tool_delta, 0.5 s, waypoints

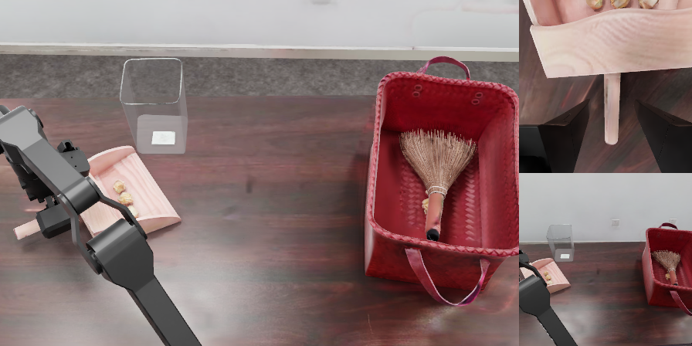R -376 999 640, -1 100 9, 47 9 -88, 51. Camera 1074, 0 81 58, 100 0 0

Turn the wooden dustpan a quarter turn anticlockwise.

R500502534495502499501
